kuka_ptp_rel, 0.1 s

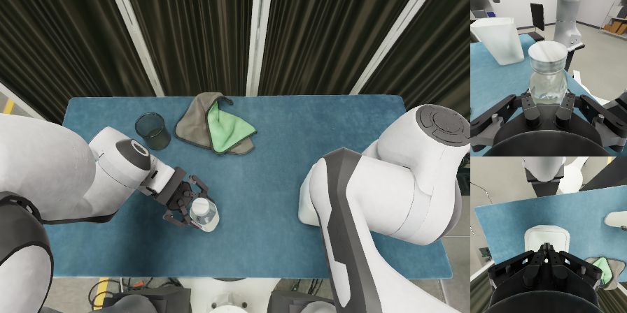R joints -22 -43 19 -165 15 122 126, 304 -272 234, -1 1 -100, 13 99 0, 2. L joints -15 7 10 -153 -56 116 115, 281 72 98, -38 -70 -60, -88 47 0, 59. Camera 124 -21 869, 39 1 -92, 3 -100 0

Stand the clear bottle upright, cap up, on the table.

R: GRIP(0.0)
L: GRIP(19.2)
